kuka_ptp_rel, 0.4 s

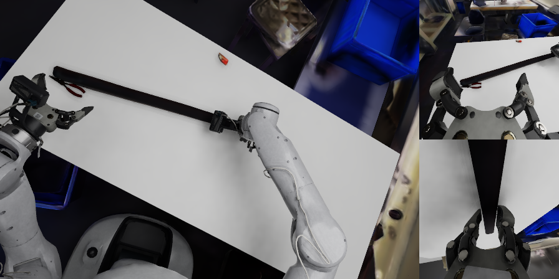R joints 11 -74 -25 -56 -22 -45 56, 577 -160 30, 19 -8 -98, 98 6 18, 33. L joints 84 -85 -124 -128 51 -33 -62, 452 348 211, 94 -25 -26, -25 -97 0, 121. Camera 283 94 950, 22 -16 -96, 30 -93 22

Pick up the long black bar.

R: PTP_REL {A1 1.73, A2 7.98, A3 -1.06, A4 -6.84, A5 1.51, A6 0.65, A7 1.33}
R: GRIP(0.0)
